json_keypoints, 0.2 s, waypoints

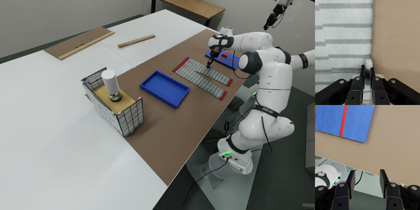R 311 -571 328, 0 0 -100, 34 -94 0, 40. L 505 -144 17, -1 0 -100, 9 -100 0, 11. Camera 264 981 717, 32 -49 -81, -74 -66 11
{"right": {"points": [310.9, -571.1, 448.0, 300.7, -542.7, 328.0, 321.3, -599.2, 328.0]}, "left": {"points": [506.6, -143.2, 136.8, 506.3, -159.3, 16.9, 503.7, -128.0, 16.8]}}

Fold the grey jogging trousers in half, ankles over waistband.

{"right": {"points": [310.5, -570.6, 446.8, 300.2, -542.2, 326.9, 320.8, -598.7, 326.8]}, "left": {"points": [509.6, -146.8, 133.1, 511.0, -156.7, 13.1, 509.3, -136.7, 13.1]}}
